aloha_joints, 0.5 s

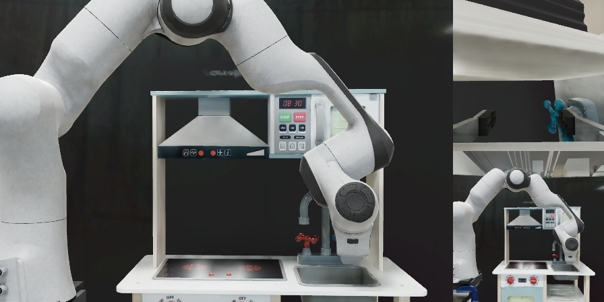R joints 6 43 7 -106 97 116 -14, 609 280 104, 15 96 -26, -3 -25 -97, 78. Camera 389 -884 282, -5 100 -2, 100 5 0
[0.097, 0.746, 0.117, -1.848, 1.686, 2.031, -0.244, 1.00]

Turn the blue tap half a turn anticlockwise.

[0.059, 0.730, 0.103, -1.878, 1.641, 1.986, -0.202, 1.00]
